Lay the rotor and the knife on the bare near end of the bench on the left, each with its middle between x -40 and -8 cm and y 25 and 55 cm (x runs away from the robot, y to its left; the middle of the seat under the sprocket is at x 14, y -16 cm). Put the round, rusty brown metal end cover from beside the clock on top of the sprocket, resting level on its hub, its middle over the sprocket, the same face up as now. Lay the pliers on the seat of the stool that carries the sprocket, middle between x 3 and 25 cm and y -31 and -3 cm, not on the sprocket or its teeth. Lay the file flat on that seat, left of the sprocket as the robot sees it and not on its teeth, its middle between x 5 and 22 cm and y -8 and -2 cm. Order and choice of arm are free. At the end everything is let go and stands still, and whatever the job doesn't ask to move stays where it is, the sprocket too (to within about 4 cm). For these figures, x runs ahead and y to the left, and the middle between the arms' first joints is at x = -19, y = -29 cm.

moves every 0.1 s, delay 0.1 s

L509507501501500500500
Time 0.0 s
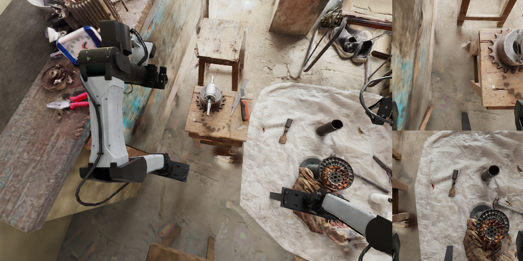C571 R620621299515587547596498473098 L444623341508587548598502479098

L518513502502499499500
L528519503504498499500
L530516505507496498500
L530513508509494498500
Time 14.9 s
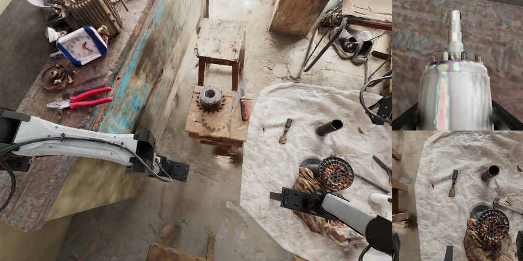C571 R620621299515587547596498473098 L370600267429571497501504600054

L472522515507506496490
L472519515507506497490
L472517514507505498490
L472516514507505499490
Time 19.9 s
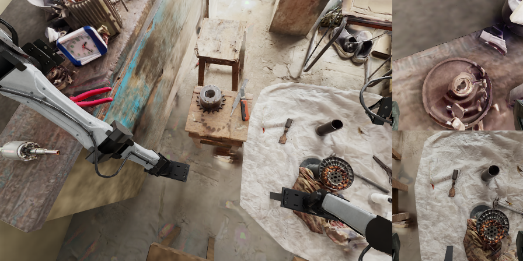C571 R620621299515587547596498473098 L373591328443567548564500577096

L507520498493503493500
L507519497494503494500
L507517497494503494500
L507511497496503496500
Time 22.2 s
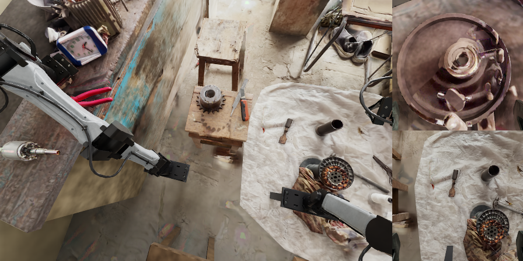C571 R620621299515587547596498473098 L375606327457582538566501575096

L488493509505499506500
L486495510503499504500
L486498511502499503500
L485499511
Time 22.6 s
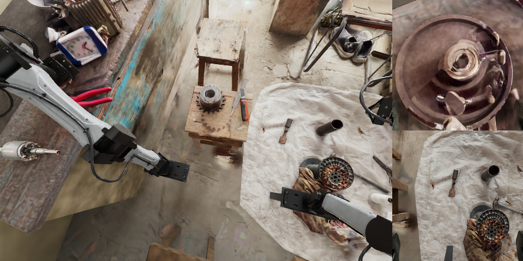C571 R620621299515587547596498473098 L374606327455580539566501575096

L485500511
L486501510
L487501509
L487501510
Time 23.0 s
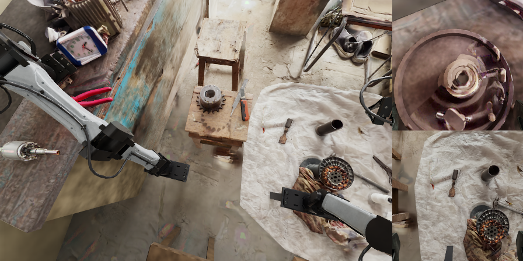C571 R620621299515587547596498473098 L372606329454580540566501575096

L487501509
L489502507
L492502505
L493501504
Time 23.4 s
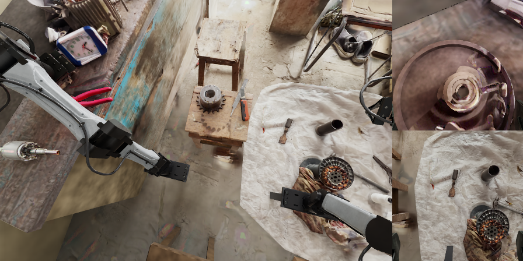C571 R620621299515587547596498473098 L370606331454579540566501575096

L493501503
L493501503
L494501503
L495501502
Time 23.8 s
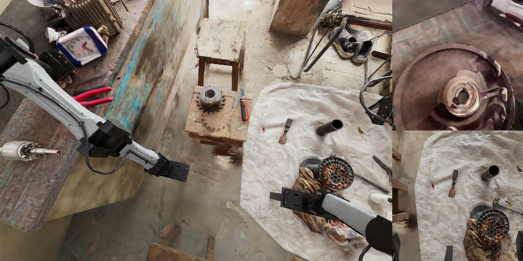C571 R620621299515587547596498473098 L369606331454579540566501575096

L497500501
L498499501
hold
hold
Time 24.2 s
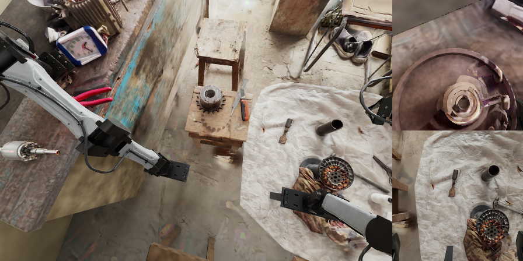C571 R620621299515587547596498473098 L369607332454579540566501575096

hold
hold
L500500499500500500460
L500500499500500500460
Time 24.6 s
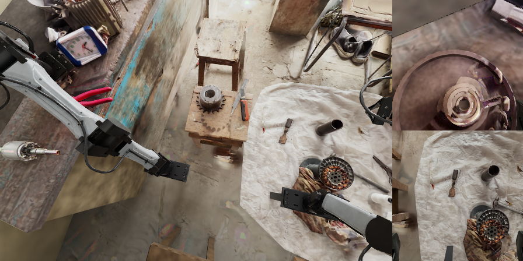C571 R620621299515587547596498473098 L369607332454579540566501575094

L500500499500500500460
L501500500500500499460
L501500500500501499460
hold
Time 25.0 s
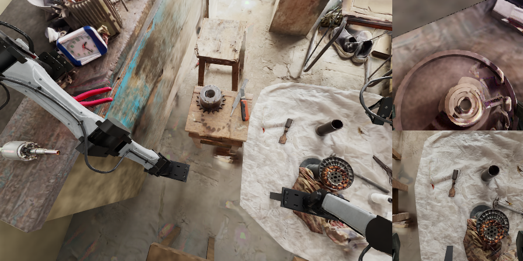C571 R620621299515587547596498473098 L368607332453579540566501575092

hold
hold
hold
L501487499503500504490
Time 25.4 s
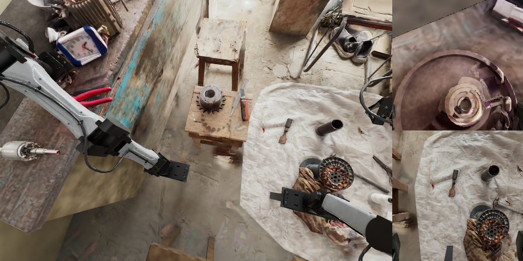C571 R620621299515587547596498473098 L368607332454579540566501575092

L500475498506500507490
L505457488510500511490
L508440479513500516490
L515439473513500517490
